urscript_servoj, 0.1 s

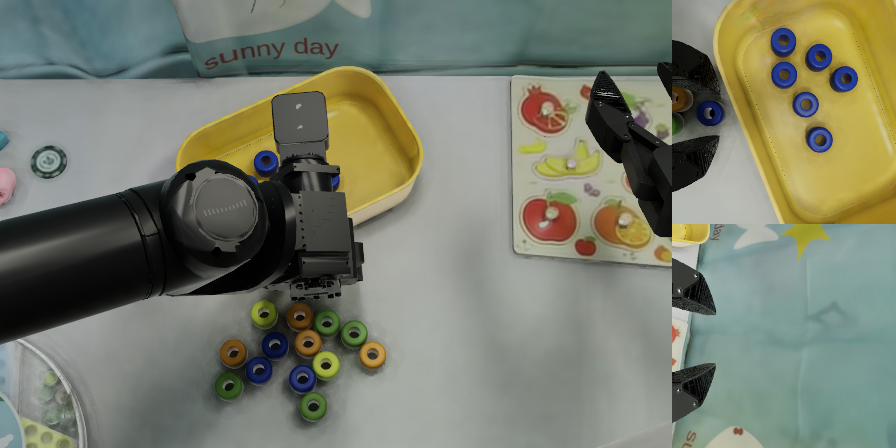R joints 5 -43 18 -131 -49 26 -37, 511 -206 226, 94 7 -34, 8 -100 0, 49. L joints -69 34 -101 -93 138 16 62, 416 87 21, 17 0 -98, 0 -100 0, 41. Camera 141 85 859, 37 -3 -93, -8 -100 0
servoj([0.0832, -0.7583, 0.3089, -2.2810, -0.8638, 0.4560, -0.6529]) # right
rq_move(119) # right
servoj([-1.2129, 0.5987, -1.7675, -1.6301, 2.4055, 0.2751, 1.0896]) # left
rq_move(141) # left

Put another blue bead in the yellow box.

rq_move(118) # right
servoj([-1.2085, 0.6016, -1.7694, -1.6289, 2.3991, 0.2737, 1.0831]) # left
rq_move(208) # left
